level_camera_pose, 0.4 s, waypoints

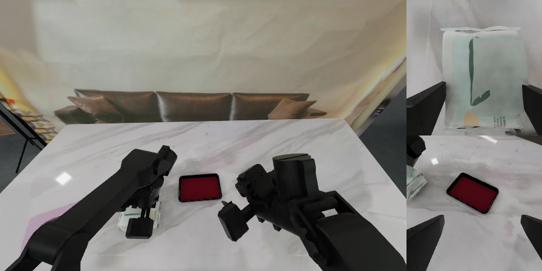R 87 411 202, -42 70 58, 81 0 58, 85. L -194 530 209, -37 93 -1, -6 -1 100, 74. Camera 617, -1 70 71, 100 1 0
R522603300458570558581500558085 L452632302463593499494499600074

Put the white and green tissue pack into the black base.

R522603300458570558581500558086 L452631302464593498493500600069
